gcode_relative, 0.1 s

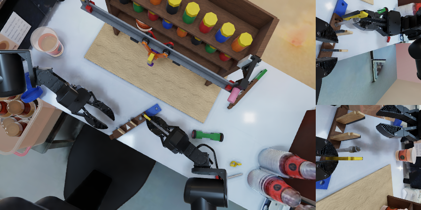R 329 -81 60, 17 83 -54, 98 -20 0, 6. L 255 53 107, -18 -85 -50, -98 20 0, 28. Camera 303 -47 840, 12 -4 -99, 47 -88 9

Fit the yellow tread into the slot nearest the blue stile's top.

T1 G91 G1 X0.1 Y2.1 Z-2.9 A0.0 B0.0 C0.0 S0.0
T2 G91 G1 X0.0 Y0.0 Z0.0 A0.0 B0.0 C0.0 S28.2
